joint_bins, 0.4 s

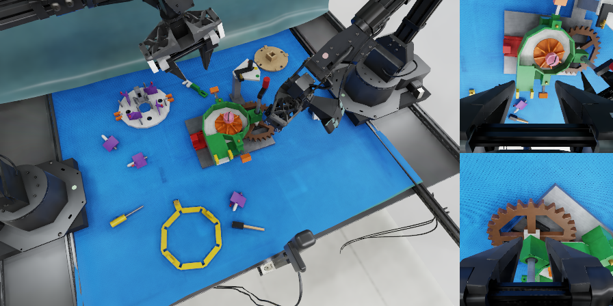R joints 10 -1 39 -19 42 -107, -7 -139 77, 20 18 -96, -63 78 1, 25. L joints 9 8 -6 0 78 -86, 70 41 242, 3 -17 -99, 10 -98 17, 44. Camera -331 135 646, 42 -20 -89, -39 -92 2

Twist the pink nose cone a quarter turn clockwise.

128 128 128 128 128 128 99 123 150 115 128 129 66 178
